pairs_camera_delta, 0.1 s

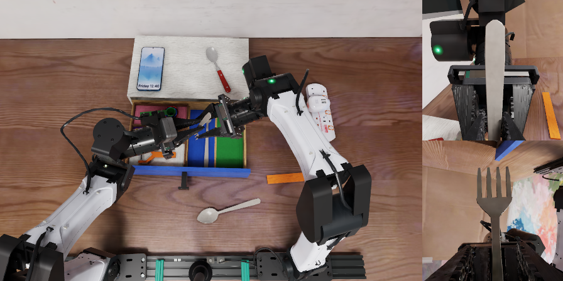R -28 -28 688, -90 32 30, 29 94 -15, 31. L -31 -33 641, 96 -28 10, 29 95 -15, 10. Camera 866, 1 -32 -95

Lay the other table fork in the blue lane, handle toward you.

R: rotation rx=+0.3 ry=+0.0 rz=+0.0 grip=-31 | L: position x=+0 y=+0 z=+0 rotation rx=-0.1 ry=+0.0 rz=-0.1 grip=-10
